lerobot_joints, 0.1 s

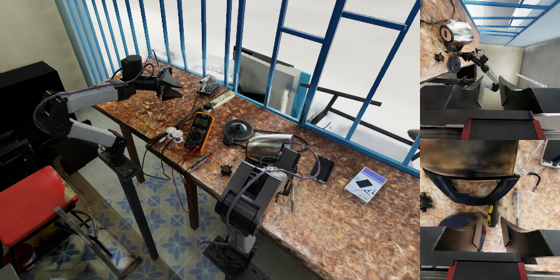R joints 6 79 35 -7 -10 -10, 311 -264 50, 61 24 -76, 34 -94 -2, 45. L joints 1 50 37 9 53 -90, 252 166 322, 61 -79 -4, 7 0 100, 34. Camera -278 -458 853, 54 48 -70, 67 -75 0
{"right_j1.pos": 6.0, "right_j2.pos": 78.9, "right_j3.pos": 35.3, "right_j4.pos": -6.9, "right_j5.pos": -9.7, "right_j6.pos": -10.1, "right_grip.pos": 52, "left_j1.pos": 0.7, "left_j2.pos": 50.4, "left_j3.pos": 37.4, "left_j4.pos": 8.6, "left_j5.pos": 53.1, "left_j6.pos": -89.7, "left_grip.pos": 39}

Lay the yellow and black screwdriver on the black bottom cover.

{"right_j1.pos": 8.1, "right_j2.pos": 80.9, "right_j3.pos": 32.6, "right_j4.pos": -0.5, "right_j5.pos": -5.0, "right_j6.pos": -3.8, "right_grip.pos": 52, "left_j1.pos": 0.7, "left_j2.pos": 50.4, "left_j3.pos": 37.4, "left_j4.pos": 8.6, "left_j5.pos": 53.1, "left_j6.pos": -89.7, "left_grip.pos": 41}
